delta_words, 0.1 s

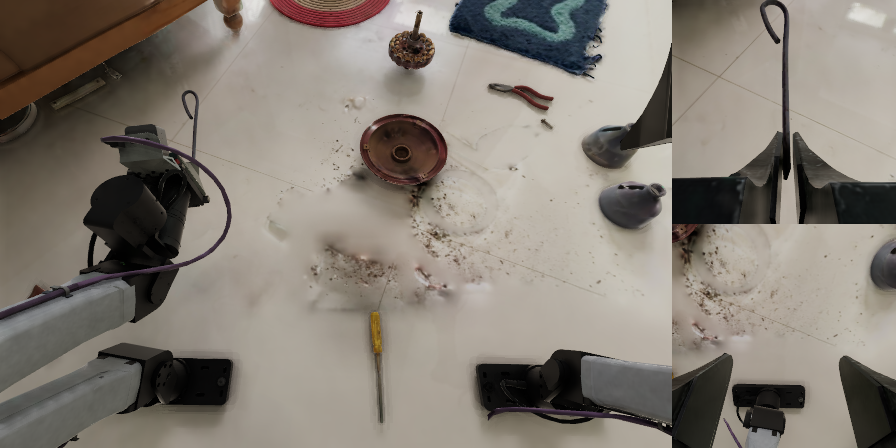R 380 275 228, 0 88 47, 100 1 -1, 87. L -273 452 318, -10 15 98, 99 -2 11, 8. Camera 580, -1 91 41, 100 1 0

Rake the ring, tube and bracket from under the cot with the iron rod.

R right 0 L left 67 up 17 away 9 tipaway 6 ccw 7 tipleft 1 close 8
